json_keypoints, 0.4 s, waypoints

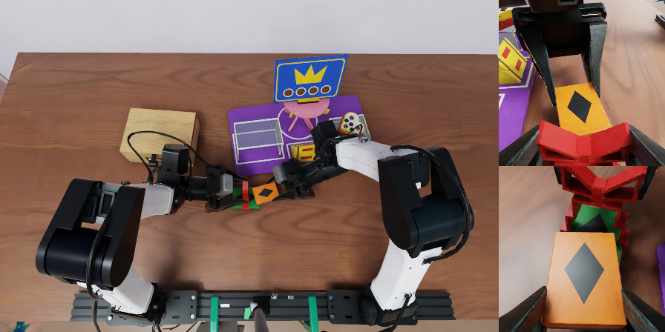R 277 -36 50, -24 81 -53, 96 28 -1, 44. L 265 45 83, 1 -97 -26, -100 -2 0, 50. Camera 67 36 793, 35 -1 -94, 0 -100 1
{"right": {"points": [305.7, -133.6, 113.6, 246.2, -44.7, 50.6, 307.3, -26.9, 50.1]}, "left": {"points": [263.4, 161.0, 114.1, 230.2, 44.5, 83.3, 300.1, 45.5, 83.3]}}

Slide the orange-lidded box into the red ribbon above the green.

{"right": {"points": [305.6, -127.9, 108.7, 267.2, -34.0, 43.8, 286.4, -28.4, 43.6]}, "left": {"points": [263.5, 160.9, 114.1, 251.3, 44.8, 83.3, 279.4, 45.2, 83.3]}}
